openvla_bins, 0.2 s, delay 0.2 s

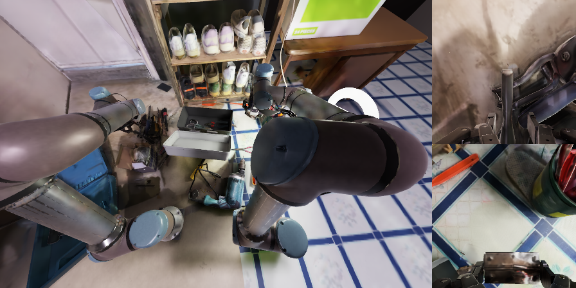R 232 -189 802, 7 42 90, 74 59 -34, 72. L -554 -98 848, 2 48 88, 53 -75 39, 45. Camera 770, -3 -47 -88

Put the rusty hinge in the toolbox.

123 127 129 128 130 133 94 128 128 128 128 128 128 130
